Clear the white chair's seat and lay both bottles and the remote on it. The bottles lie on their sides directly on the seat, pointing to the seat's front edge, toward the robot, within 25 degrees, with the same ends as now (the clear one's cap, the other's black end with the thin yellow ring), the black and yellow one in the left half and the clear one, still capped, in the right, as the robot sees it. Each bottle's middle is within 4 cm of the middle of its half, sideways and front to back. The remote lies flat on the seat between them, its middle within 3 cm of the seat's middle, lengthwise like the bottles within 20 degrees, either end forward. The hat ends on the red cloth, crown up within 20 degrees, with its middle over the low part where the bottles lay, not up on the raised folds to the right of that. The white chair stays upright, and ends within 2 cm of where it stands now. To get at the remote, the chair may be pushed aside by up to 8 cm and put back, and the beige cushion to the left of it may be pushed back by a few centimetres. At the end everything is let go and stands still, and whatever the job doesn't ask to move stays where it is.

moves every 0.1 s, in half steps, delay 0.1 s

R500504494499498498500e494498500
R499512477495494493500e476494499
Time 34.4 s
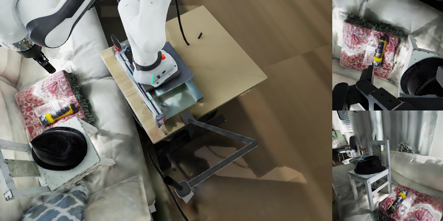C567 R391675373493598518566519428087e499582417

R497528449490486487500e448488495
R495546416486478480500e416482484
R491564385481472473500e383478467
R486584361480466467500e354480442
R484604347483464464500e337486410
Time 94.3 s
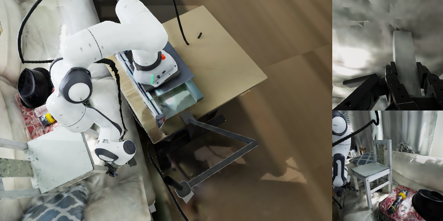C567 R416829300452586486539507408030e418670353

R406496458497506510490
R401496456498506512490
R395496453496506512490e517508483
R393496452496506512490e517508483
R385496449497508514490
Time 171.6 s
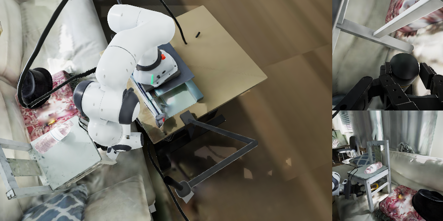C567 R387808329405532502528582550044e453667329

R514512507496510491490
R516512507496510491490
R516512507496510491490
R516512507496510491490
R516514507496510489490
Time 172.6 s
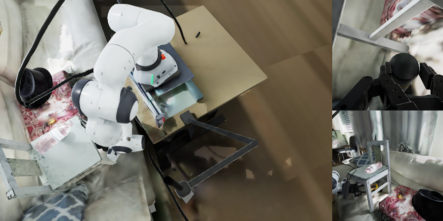C567 R390808330406534507534582546044e452665329

R518516508496510491490
R518516508496510491490
R518516508494510490490
R518516508494510490490
R518516508494512490490
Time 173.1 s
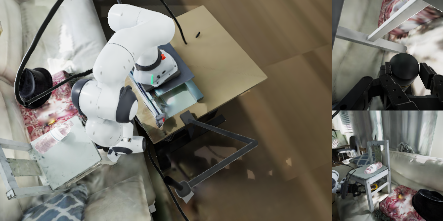C567 R392807330407535510536582544044e452664330

R520516507494512490490
R520516507494512490490
R520518507494510490490
R520518507494510491490
R520518507494510491490
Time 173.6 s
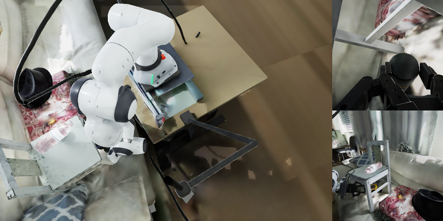C567 R393807330408536513538583541044e451663330

R520518507494510490490
R522518506494512490490
R522518506494512490490
R522518506494512490490
R520518507494510491490
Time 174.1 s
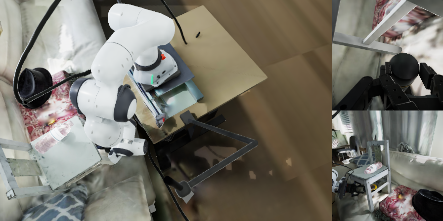C567 R395807330409538515541583538044e451663330

R520518507494510491490
R522518506494510491490
R522518506496512491490
R522518506496512491490
R522518506496512491490
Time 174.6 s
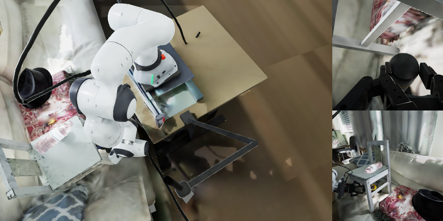C567 R397807331410539518543583535044e451662330

R522520506496510491490
R522520506496510491490
R522520506496510491490
R524520506496510491490
R521520504496510491490
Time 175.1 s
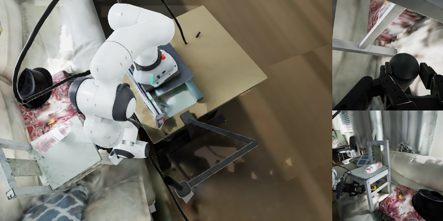C567 R399807331411540521545583532044e451662330

R517520504496508491490
R515520505497506493490
R512520504497506493490
R512520504497504493490
R512520504497504493490
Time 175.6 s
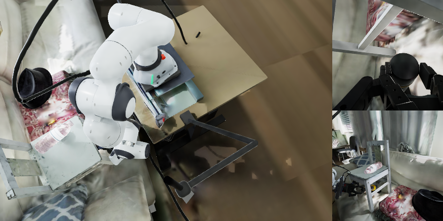C567 R400807331411540522546583531044e450661330

R510520504499504492490
R510518504500502494490
R508518503501502493490
R508518503502500495490
R508516503
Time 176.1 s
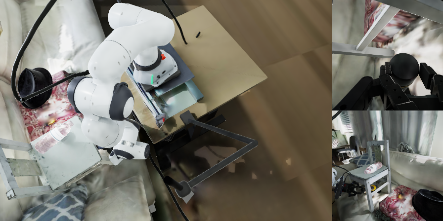C567 R401808331412542523547584528044e449661330

R508516503
R508516503
R503510503501498497490
R499504503501498502490
R494496502
R492492501500496506490
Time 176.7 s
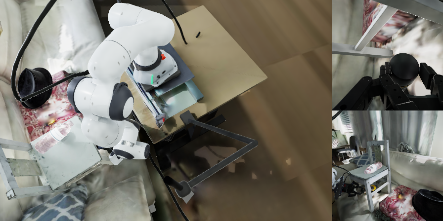C567 R401808331412542523548583528045e449662330

R486494503501496508490
R480496504502494510490
R474498506501492513490
R470500506501492514490
R465500505502490516490
R468500500500488517490
R464498495501486519490
R462494491501486519490
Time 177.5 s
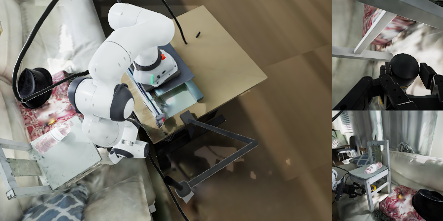C567 R399809334412541524547583530045e449663330

R458492487501484519490
R457490483501484519490
R454490482501482519490
R454486482502482521490
R454484482504482520490
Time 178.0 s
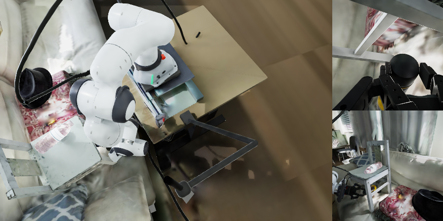C567 R397811336410538522543584533044e450666330

R456480481504480520490
R460476481504482520490
R460474481506482519490
R458470480506480519490
R456468481507480519490
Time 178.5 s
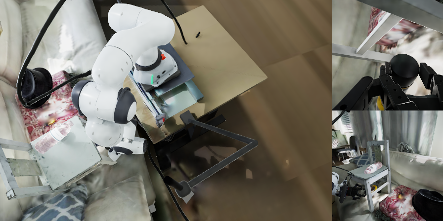C567 R394811337408535519540584537044e450668330

R460470481506482519490
R460468481506482519490
R460466481507480519490
R458464482507480519490
R459462484509478518490
